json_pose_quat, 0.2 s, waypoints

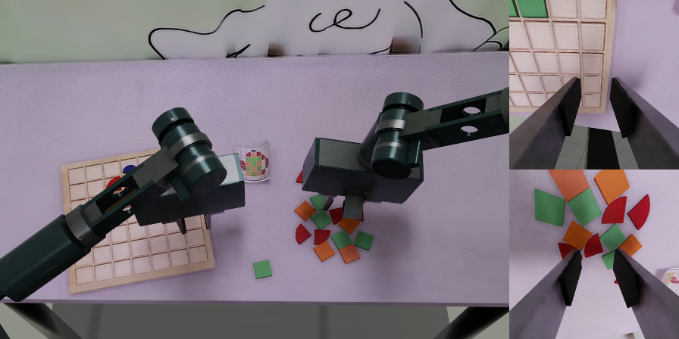R 470 -120 35, 3 14 -99, 12 98 14, 34. L 442 106 46, 0 0 -100, 17 -99 0, 30. Camera 61 30 953, 46 -2 -89, -4 -100 0
{"right": {"position": [0.470, -0.120, 0.035], "rotation": [0.010, 0.060, 0.996, 0.071], "gripper": 0.034}, "left": {"position": [0.442, 0.106, 0.046], "rotation": [0.002, 0.997, 0.083, 0.002], "gripper": 0.030}}

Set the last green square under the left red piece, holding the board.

{"right": {"position": [0.471, -0.122, 0.034], "rotation": [0.010, 0.059, 0.996, 0.072], "gripper": 0.033}, "left": {"position": [0.410, 0.057, 0.043], "rotation": [0.003, 0.997, 0.081, 0.000]}}
